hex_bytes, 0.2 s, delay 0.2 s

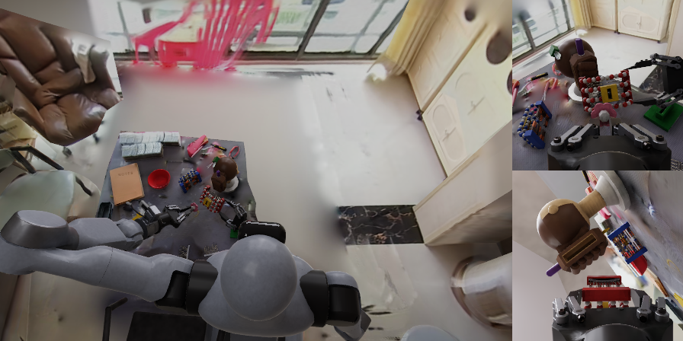R -134 1157 525, -74 0 67, -40 81 -44, 71. L -253 1109 489, 54 62 58, 67 10 -74, 14. Camera 1291, 1 86 52, 100 -1 0

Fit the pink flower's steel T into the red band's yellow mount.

80080080080080080065985684A80F829822769FFF
